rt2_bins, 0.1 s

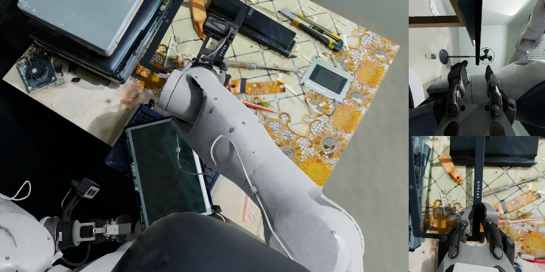R 530 214 72, 67 17 -72, 13 -98 -11, 16. L 106 183 24, 59 -81 -1, 0 0 100, 37. Camera 179 30 843, 23 14 -96, 52 -85 0

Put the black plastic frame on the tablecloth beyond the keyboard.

0 128 130 126 128 128 128 255 128 128 128 128 128 128 178
